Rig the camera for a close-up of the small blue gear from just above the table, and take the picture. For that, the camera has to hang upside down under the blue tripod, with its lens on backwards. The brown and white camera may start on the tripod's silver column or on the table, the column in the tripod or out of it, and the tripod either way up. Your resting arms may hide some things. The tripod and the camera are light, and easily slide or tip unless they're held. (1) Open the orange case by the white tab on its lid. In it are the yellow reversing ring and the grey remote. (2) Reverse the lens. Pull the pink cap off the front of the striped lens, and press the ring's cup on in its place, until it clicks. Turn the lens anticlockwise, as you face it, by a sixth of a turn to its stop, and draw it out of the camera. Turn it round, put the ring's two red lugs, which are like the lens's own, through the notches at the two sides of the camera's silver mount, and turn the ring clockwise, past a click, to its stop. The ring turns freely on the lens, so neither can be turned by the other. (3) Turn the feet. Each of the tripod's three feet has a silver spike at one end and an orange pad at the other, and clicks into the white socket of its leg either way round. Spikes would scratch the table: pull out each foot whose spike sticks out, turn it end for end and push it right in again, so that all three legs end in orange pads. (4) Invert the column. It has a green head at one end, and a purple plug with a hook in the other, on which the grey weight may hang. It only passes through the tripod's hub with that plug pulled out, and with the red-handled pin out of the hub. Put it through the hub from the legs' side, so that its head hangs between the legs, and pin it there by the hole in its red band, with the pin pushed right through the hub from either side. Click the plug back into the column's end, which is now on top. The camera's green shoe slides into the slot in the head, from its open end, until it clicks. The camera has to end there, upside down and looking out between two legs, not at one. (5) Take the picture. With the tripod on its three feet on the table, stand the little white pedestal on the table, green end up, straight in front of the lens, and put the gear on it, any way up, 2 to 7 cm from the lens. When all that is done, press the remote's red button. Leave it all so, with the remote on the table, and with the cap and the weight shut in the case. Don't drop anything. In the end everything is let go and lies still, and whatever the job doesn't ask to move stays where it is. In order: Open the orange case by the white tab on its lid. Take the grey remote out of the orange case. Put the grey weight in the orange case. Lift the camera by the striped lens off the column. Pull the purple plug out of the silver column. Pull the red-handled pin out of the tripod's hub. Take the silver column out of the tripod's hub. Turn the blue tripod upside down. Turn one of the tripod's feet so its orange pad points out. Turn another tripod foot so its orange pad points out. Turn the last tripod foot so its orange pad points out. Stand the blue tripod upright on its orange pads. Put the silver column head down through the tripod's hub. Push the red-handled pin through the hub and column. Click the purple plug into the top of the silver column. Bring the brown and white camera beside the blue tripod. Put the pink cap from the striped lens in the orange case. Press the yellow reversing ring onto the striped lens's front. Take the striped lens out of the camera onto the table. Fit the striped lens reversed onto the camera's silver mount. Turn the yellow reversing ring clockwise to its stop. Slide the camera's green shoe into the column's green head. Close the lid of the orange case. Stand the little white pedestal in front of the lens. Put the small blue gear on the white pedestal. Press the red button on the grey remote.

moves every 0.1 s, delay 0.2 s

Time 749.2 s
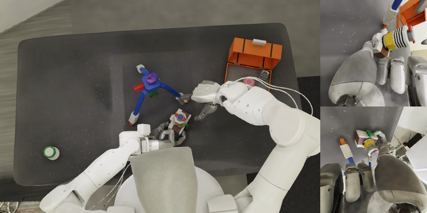C576 R531856338472592472565497424068e595753298 L515877325548531582586498450059e418834247

R494508496501493498500e501511504
R495508497500495499500
R495507497500495499500
R495506497500495498500
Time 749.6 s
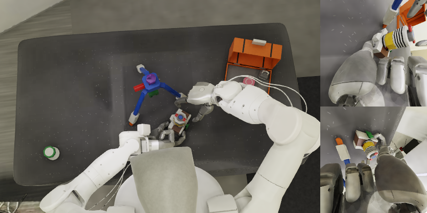C576 R529859336477593471572496430068e593755300 L515877325548531582586498450059e418834247

R496504498500496499500
R497504498500497499500e503507501
R497505498500497499500e504508501
R497505498500497499500
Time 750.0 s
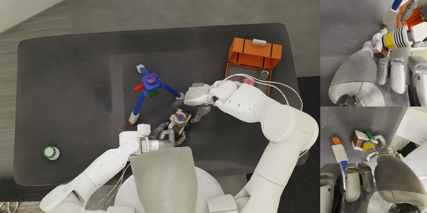C576 R527861335481593470576495435068e591757301 L515877325548531582586498450059e418834247

R497504498500497499500
R498503498500497499500
R498503498
R498503498500498500500e503506500
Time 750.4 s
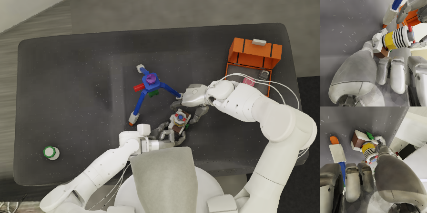C576 R526862335483594469578494438068e591759302 L515877325548531582586498450059e418834247

R498503499501497500500e504507500
R498503499500498499500
R498503499500498499500
R498503499
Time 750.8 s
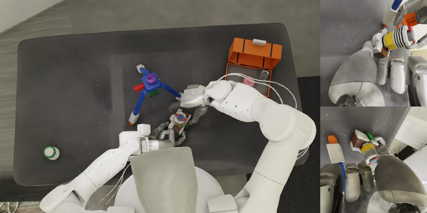C576 R525864334485594469580494441068e591761303 L515877325548531582586498450059e418834247

R498502498500498499500
R498502498500497499500
R498503499e503506501
R498503499500498500500e504507500
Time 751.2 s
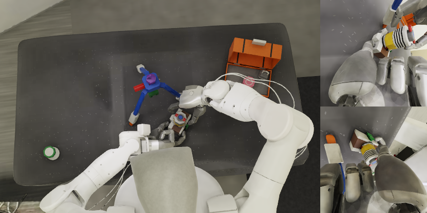C576 R524865334487594469582493443068e590762303 L515877325548531582586498450059e418834247

R499502499
hold
hold
hold
